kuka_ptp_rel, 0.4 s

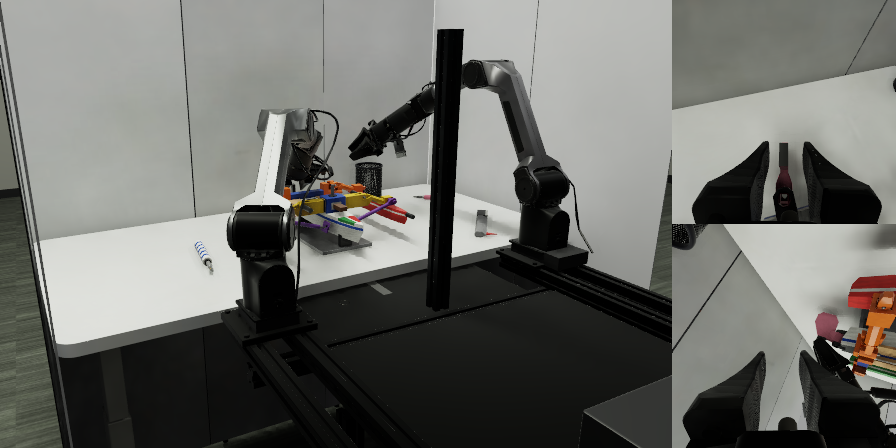R joints 0 123 -93 63 41 62, 543 -188 169, 56 59 -58, -83 40 -40, 28. L joints -33 144 -123 33 31 -42, 569 -16 93, 71 -17 -68, -24 -97 0, 28. Camera -816 626 453, 84 -46 -29, -49 -87 -1

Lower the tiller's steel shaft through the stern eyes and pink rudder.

R: PTP_REL {A1 -4.51, A2 4.97, A3 -8.96, A4 -10.38, A5 5.43, A6 -24.03}
R: GRIP(27.6)
L: PTP_REL {A1 -0.05, A2 -0.87, A3 0.45, A4 -0.27, A5 0.34, A6 0.31}
L: GRIP(29.0)
